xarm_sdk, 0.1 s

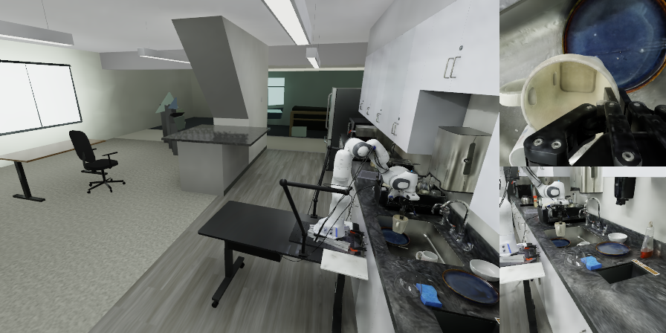R 438 157 215, 0 -3 -100, 36 93 -3, 7. Camera -16 -1718 1137, -34 88 -32, 93 36 0
arm.set_servo_cartesian([438.3, 156.7, 214.6, -178.3, 0.4, 158.7])
arm.set_gripper_position(72)

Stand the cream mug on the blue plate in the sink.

arm.set_servo_cartesian([434.6, 193.5, 178.1, -179.3, -0.1, 156.8])
arm.set_gripper_position(0)
